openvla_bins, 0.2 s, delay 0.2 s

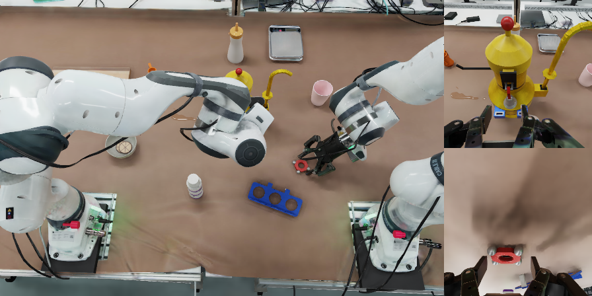R 301 64 1231, -62 51 60, 30 86 -41, 67. L 56 -98 1085, -3 -33 94, 100 -3 2, 46. Camera 1158, -1 -44 -90

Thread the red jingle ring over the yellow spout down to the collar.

128 128 128 129 128 126 201 128 128 128 128 128 128 138
